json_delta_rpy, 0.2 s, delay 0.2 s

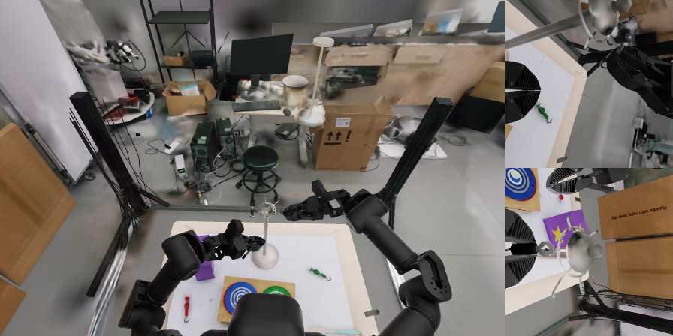R 533 -101 384, 8 85 -51, 99 -12 -5, 13. L 431 3 338, 37 -79 -49, -91 -42 -1, 0. Camera -75 20 1256, 71 2 -71, 2 -100 -1

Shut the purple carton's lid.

{"right": {"position": {"x": 0.4, "y": 2.7, "z": -3.4}, "grip": 0.00}}
